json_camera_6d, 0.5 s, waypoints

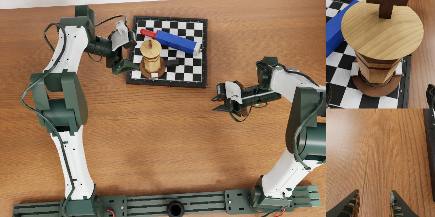R 170 -12 878, -82 21 54, -5 -95 31, 31. L -94 -174 894, 81 13 57, 13 91 -39, 93. Camera 895, -1 -33 -94
{"right": {"position": [0.170, -0.012, 0.878], "rotation": [-0.577, -0.228, -0.784, -0.045, -0.950, 0.310], "gripper": 0.031}, "left": {"position": [-0.094, -0.174, 0.894], "rotation": [0.566, -0.394, -0.724, 0.132, 0.910, -0.393], "gripper": 0.093}}

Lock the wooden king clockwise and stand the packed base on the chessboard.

{"right": {"position": [0.170, -0.013, 0.878], "rotation": [-0.576, -0.229, -0.785, -0.045, -0.950, 0.310], "gripper": 0.032}, "left": {"position": [-0.114, -0.188, 0.863], "rotation": [0.540, -0.336, -0.772, 0.115, 0.938, -0.328], "gripper": 0.093}}
